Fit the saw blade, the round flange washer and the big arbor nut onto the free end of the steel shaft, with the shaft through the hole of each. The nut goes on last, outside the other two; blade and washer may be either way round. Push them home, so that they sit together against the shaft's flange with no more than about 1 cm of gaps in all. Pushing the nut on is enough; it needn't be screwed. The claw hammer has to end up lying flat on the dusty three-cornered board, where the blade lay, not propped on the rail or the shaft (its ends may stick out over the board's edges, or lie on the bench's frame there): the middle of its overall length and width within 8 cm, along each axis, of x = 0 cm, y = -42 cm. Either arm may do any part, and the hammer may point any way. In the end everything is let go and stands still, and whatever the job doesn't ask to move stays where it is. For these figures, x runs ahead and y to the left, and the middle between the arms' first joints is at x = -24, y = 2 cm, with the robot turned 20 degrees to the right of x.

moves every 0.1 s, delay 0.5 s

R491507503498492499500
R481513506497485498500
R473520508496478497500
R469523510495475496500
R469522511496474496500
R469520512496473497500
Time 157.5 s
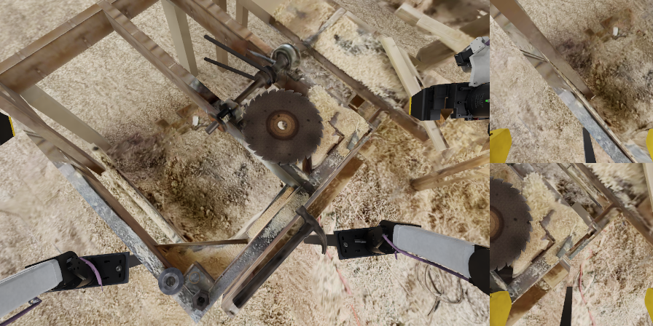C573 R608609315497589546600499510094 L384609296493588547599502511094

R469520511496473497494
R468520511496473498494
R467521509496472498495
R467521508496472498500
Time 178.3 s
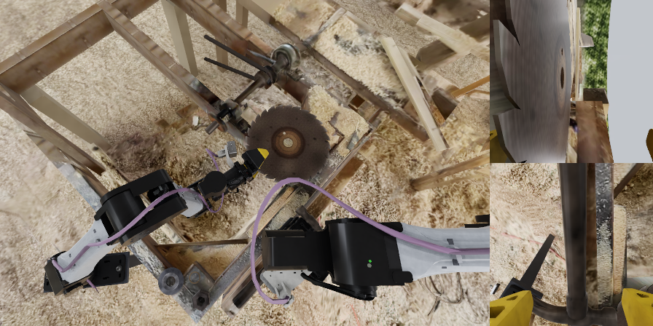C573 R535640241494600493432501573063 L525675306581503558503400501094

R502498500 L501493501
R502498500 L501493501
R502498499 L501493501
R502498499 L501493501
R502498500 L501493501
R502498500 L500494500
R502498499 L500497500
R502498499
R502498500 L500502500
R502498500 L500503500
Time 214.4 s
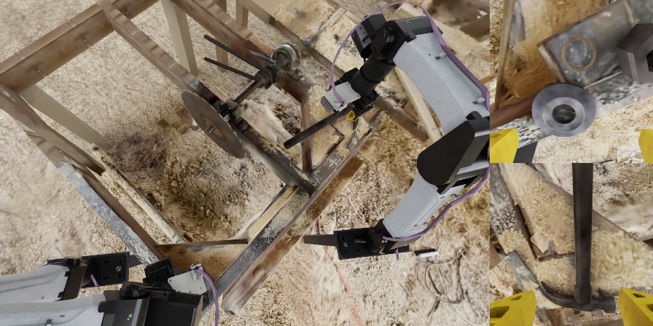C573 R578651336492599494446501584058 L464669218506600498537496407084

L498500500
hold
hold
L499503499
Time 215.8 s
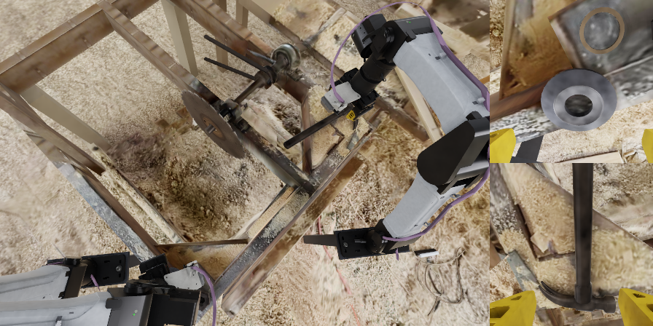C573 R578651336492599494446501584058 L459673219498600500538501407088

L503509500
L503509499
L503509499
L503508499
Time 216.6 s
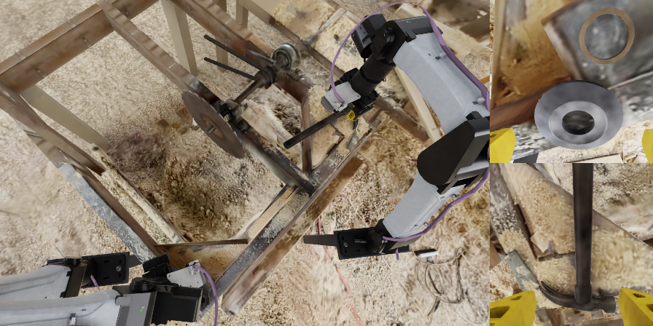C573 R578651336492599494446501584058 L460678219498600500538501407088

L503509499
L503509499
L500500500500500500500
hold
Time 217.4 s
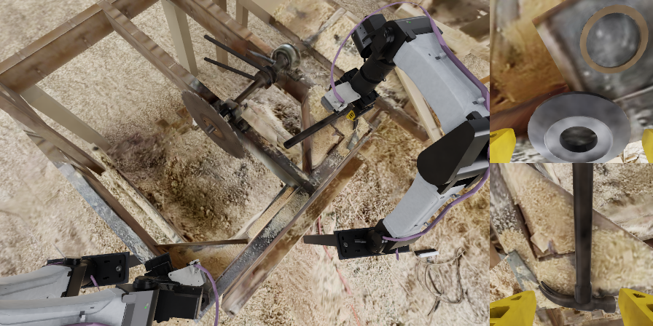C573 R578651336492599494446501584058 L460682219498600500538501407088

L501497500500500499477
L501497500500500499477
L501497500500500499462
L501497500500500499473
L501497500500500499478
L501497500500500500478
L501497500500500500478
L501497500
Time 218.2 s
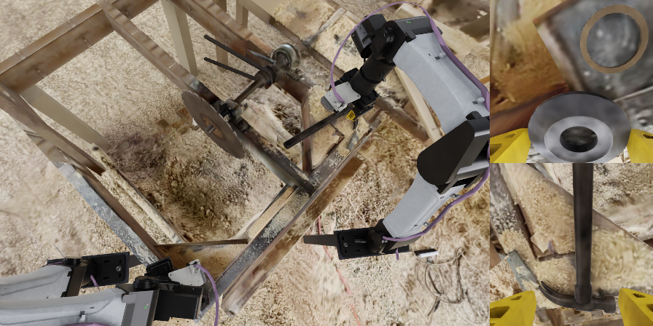C573 R578651336492599494446501584058 L460682219498600500538501407063

L501497500
L501489500
L501481500
L504466501500500498490
L505455503500499496490
L506454512501497492490
L504458521502496490490
L503468531503495488490
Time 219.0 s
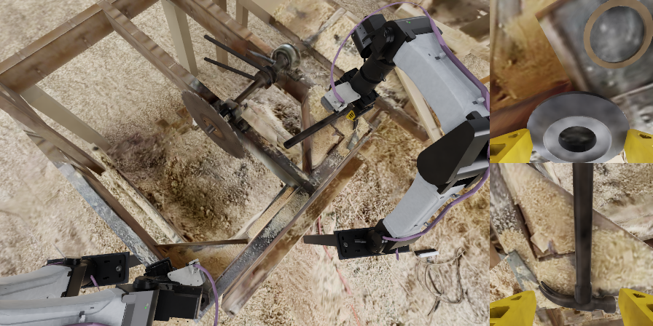C573 R578651336492599494446501584058 L458680219496600501538502407063

L507473536504494485490
L510480529503496485490
L513483530504497483490
L516485533504497482490
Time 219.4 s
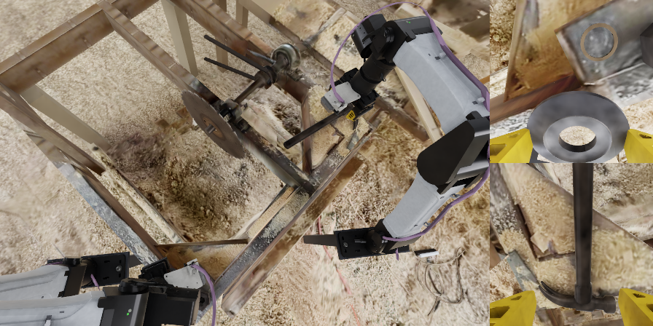C573 R578651336492599494446501584058 L461666222504600501541499409063

L516489530504497483490
L518490533506498482490
L519491535507498481490
L520491535507498482490
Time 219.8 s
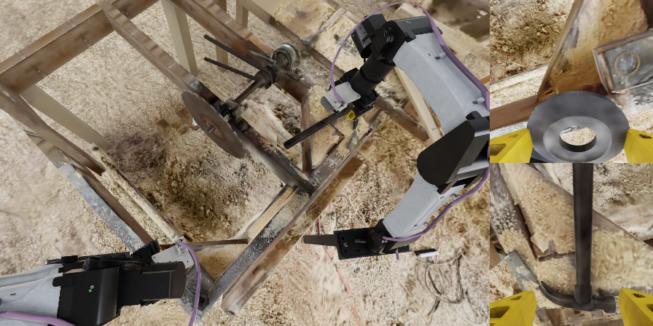C573 R578651336492599494446501584058 L461659233516599505549496413063

L522492537509499481490
L524493540510499480490
L523494540511499481490
L525494543512499481490
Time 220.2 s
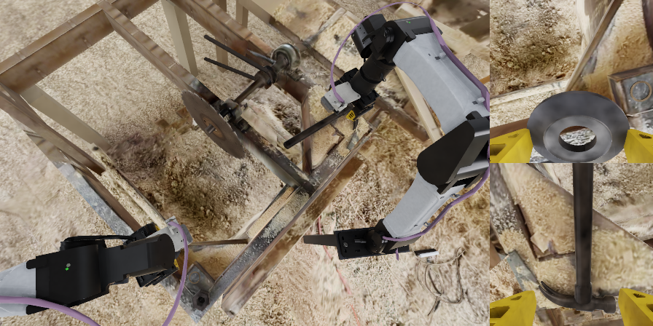C573 R578651336492599494446501584058 L462656244528595512555494417063

L527494545514499480490
L527495549515498480490
L525494536512500484490
L526493537513501484490
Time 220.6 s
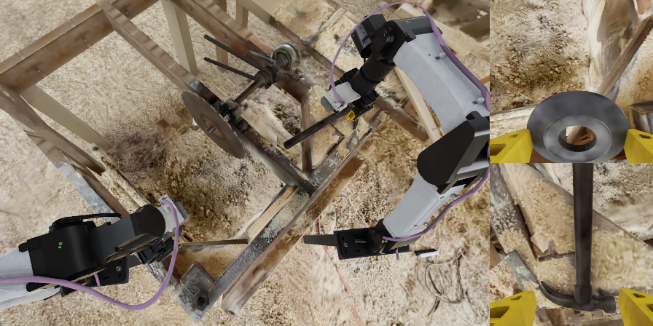C573 R578651336492599494446501584058 L462657256536591521561494421063

L526493541515500483490
L524496549516498483490
L522494539514499485490
L524489541516500484490
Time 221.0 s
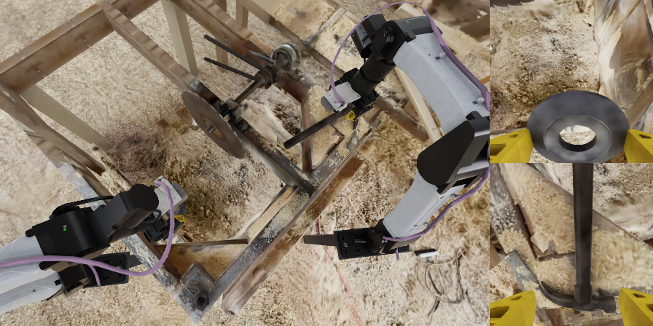C573 R578651336492599494446501584058 L463660269543585532565496424063

L525487545517500482490
L524490552519498482490
L521489541516499484490
L524485541517500484490
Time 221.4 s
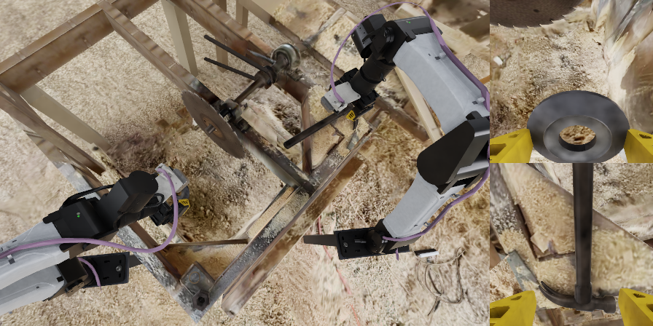C573 R578651336492599494446501584058 L465663279546579540568498427063

L525482545518500483490
L525485550519499483490
L526485550518500483490
L529479548519501483490
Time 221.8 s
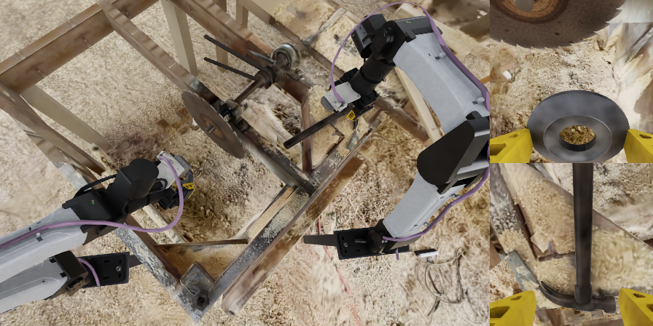C573 R578651336492599494446501584058 L466666289549573548571499430063

L531473546519502483490
L529467538518503484490
L527467533517504485490
L524471529515504487490
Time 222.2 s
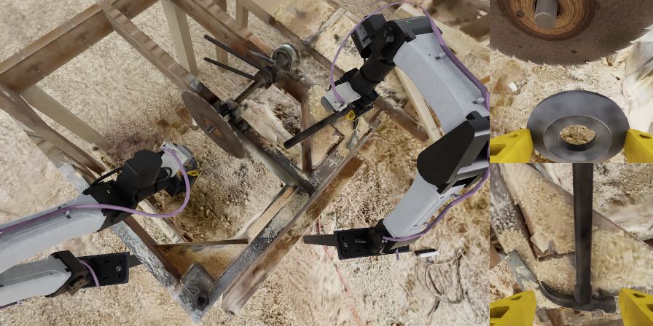C573 R578651336492599494446501584058 L468671300550567556575500433062

L523476527513504488490
L521478523512504489490
L519477521512504490490
L518476520512504490490
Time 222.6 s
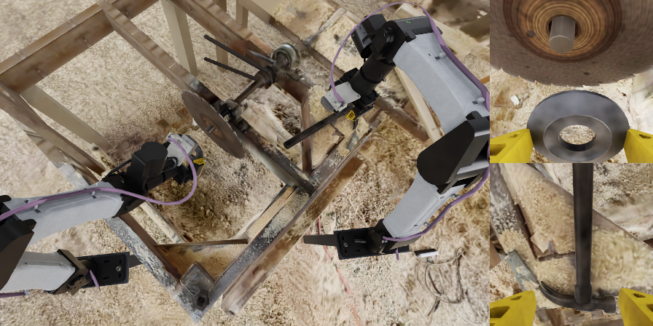C573 R578651336492599494446501584058 L472673310553558561576500435062

L518476520511503490490
L518477519511503490490
L517478517511503491490
L516478515510503491490
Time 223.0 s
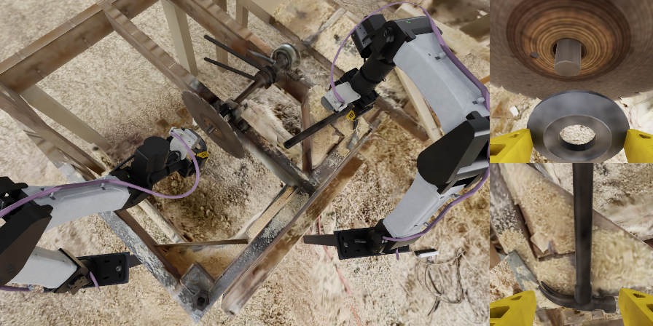C573 R578651336492599494446501584058 L474674314555555563576499435062

L514477513510503491490
L513476512510503492490
L513477511510503492490
L513477510509503492490
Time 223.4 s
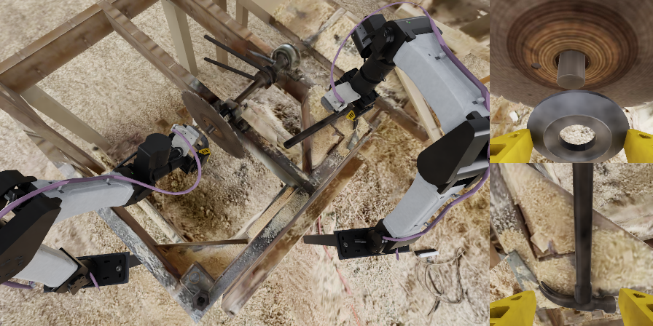C573 R578651336492599494446501584058 L476674317556553564576500435062

L513477510509503492490
L513478510509504492490
L513478510509504492490
L513477510509503492490
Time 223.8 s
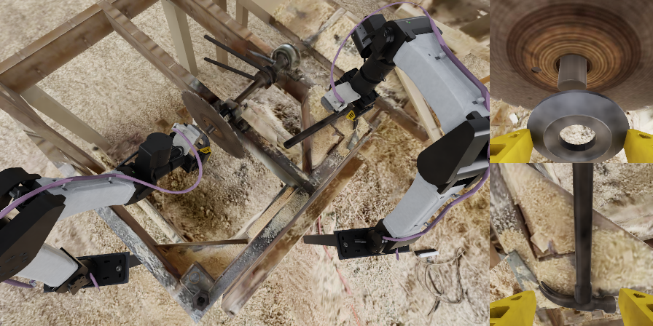C573 R578651336492599494446501584058 L476674318556553564576500435062

L513477510509503492490
L513478510509503492490
L513478510509503492490
L513478510509503492490
L513478510509503492490
L513478510509503492490
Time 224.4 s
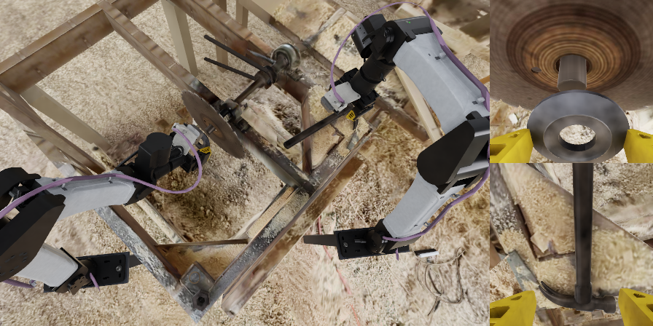C573 R578651336492599494446501584058 L476674318556553564575499434062

L512478510509503493490
L509481508508502494490
L506485506507501495490
L504488505505501496490
L504490504505501497490
L503491504504501497490
L503491504504500497490
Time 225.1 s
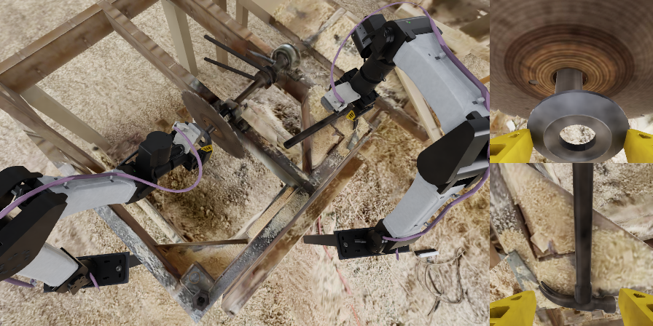C573 R578651336492599494446501584058 L478671319559548564574499433062

L503491504504500497490
L503490504504500497490
L503490504504500497490
L503490504504500497490
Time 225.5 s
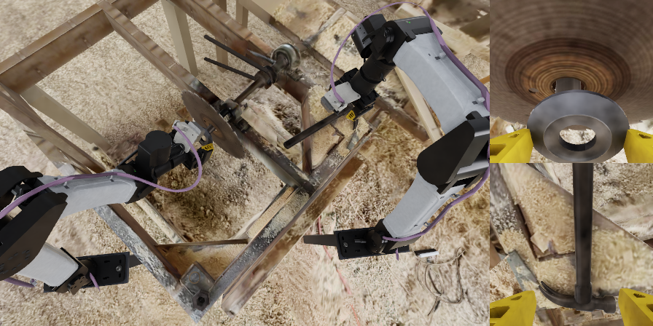C573 R578651336492599494446501584058 L479671319560547565574499432062

L503491504504500497490
L503491504504500497490
L503491504504500497490
L502493503503500498490
L502493503503500498490
L502494503503500498490
L502494503503500498490
L502494503503500498490
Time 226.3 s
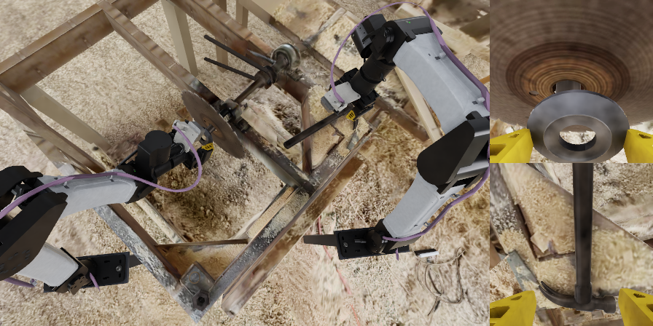C573 R578651336492599494446501584058 L479670320560546565574499432062

L502494503503500498490
L502494502503500498490
L502495502
L501495502
L501496501
L501497501
L502498504
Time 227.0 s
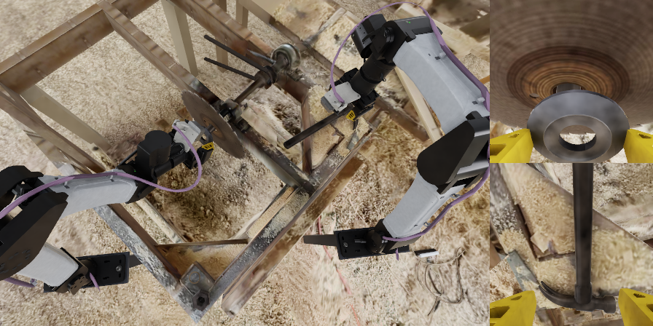C573 R578651336492599494446501584058 L479669320561545565574499432062

L503498507
L503498507
L503498508
L504498508
L504499508
L504499508501499499490
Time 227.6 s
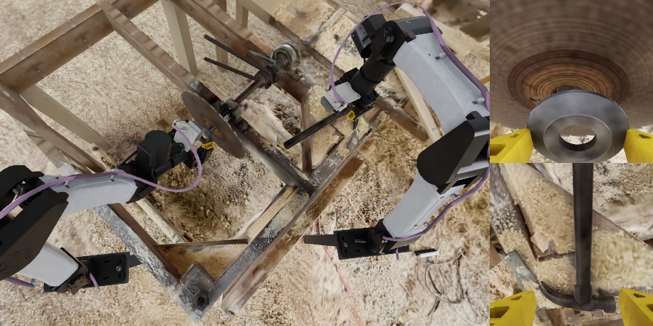C573 R578651336492599494446501584058 L480670321561545566574499432062

L504499508
L503499507
L503499507
L500500500
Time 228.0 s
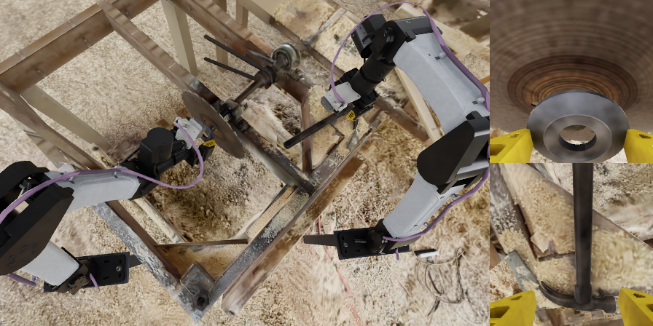C573 R578651336492599494446501584058 L480670323561544566574499433062

L500500500
hold
hold
L499504500499500501490
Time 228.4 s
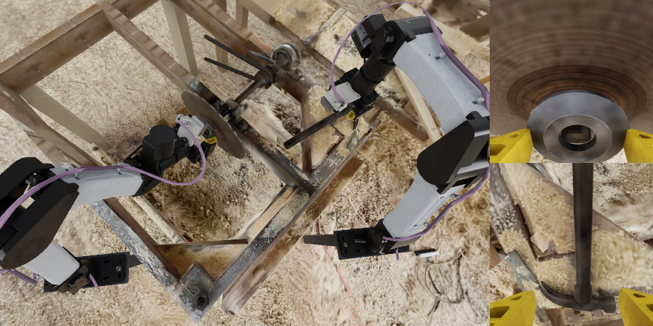C573 R578651336492599494446501584058 L481670325560544566574499433062

L499507500
L499511500
L499514501498500501490
L500510501501500499490
L499511500503500498490
L498510500507499495490
L498509499510499493490
L498508499512499492490
L498508499512499492490
